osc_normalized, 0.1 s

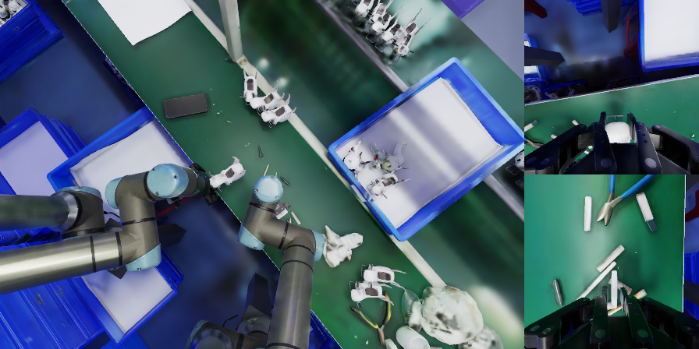R 443 -80 28, 0 0 -100, -92 38 0, 23. L 380 96 136, 15 -9 -98, 51 86 0, 36. Camera 376 -88 1014, 13 6 -99, 51 -86 1

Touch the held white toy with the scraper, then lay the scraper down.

[0.002, 0.001, -0.007, 0.000, 0.000, 0.000, 0.45, 0.000, 0.000, 0.000, 0.000, 0.000, 0.000, 1.00]
